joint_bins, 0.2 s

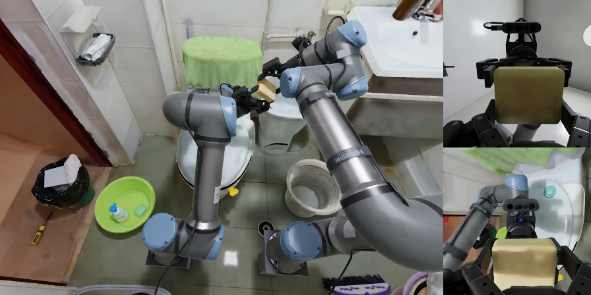R joints -77 -79 -100 -67 122 24, 481 -108 823, 22 59 -78, 0 -79 -61, 87. L joints -95 -135 -81 139 53 175, 446 -102 817, -23 -59 78, 0 80 60, 77. Camera -179 28 1376, 56 2 -83, 6 -100 2

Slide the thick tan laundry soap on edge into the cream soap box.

128 128 128 128 128 128 254 128 128 128 128 128 128 107
